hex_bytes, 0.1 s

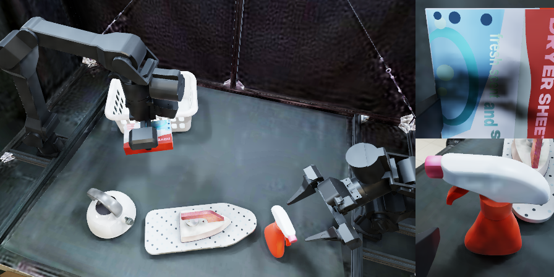R 205 634 281, -82 53 -23, -26 2 97, 86. L -156 587 490, 0 100 0, 14 0 -99, 71. Camera 745, 0 78 63, 100 0 0

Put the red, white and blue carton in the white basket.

80080080080080080000082578D7FF7F07FB724397
